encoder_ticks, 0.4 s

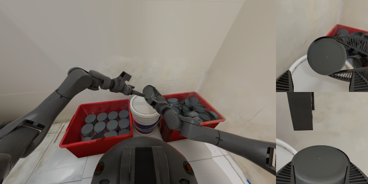R joints -33 -56 -57 -132 4 -41 -28, 593 -71 530, 94 28 -18, 31 -52 79, 104. L joints 21 47 22 -124 -53 67 -15, 567 25 575, 49 -64 -60, -79 -61 0, 119. Base. Camera 41 26 983, 78 0 -62, 0 -100 -1
1668,1408,1398,543,2098,1579,1726,104,2284,2581,2301,641,1440,2805,1879,119,0,0,2048

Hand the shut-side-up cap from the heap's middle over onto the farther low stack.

1689,1426,1364,556,2054,1579,1731,98,2279,2591,2321,644,1418,2768,1897,120,0,0,2048
